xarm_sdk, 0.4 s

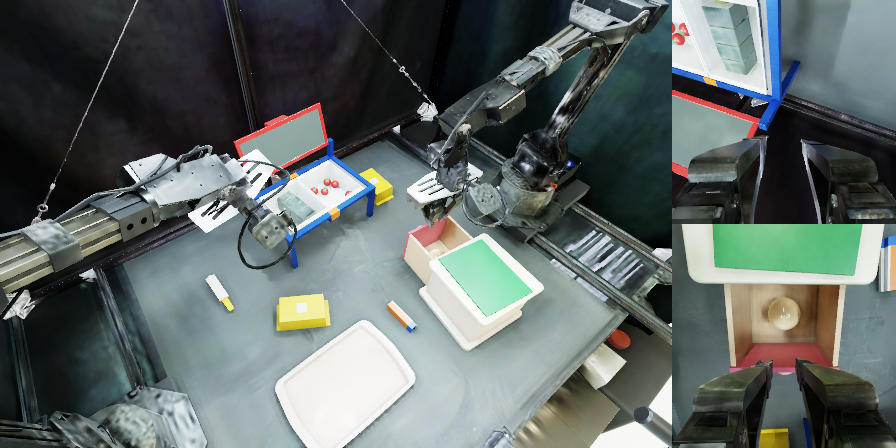R 29 -187 122, -12 1 -99, 10 99 0, 19. L 243 135 213, 56 -26 -78, -8 93 -37, 27. Camera -246 265 681, 53 -38 -76, -59 -81 0
right.set_servo_cartesian([28.6, -186.7, 122.1, -179.9, -6.6, 174.0])
right.set_gripper_position(260)
left.set_servo_cartesian([242.5, 135.2, 213.1, -155.0, 30.1, -161.8])
left.set_gripper_position(358)

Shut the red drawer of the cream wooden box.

right.set_servo_cartesian([79.6, -189.9, 108.5, -180.6, -17.5, 173.5])
right.set_gripper_position(0)
left.set_servo_cartesian([242.5, 135.1, 213.0, -154.9, 30.1, -161.7])
left.set_gripper_position(347)
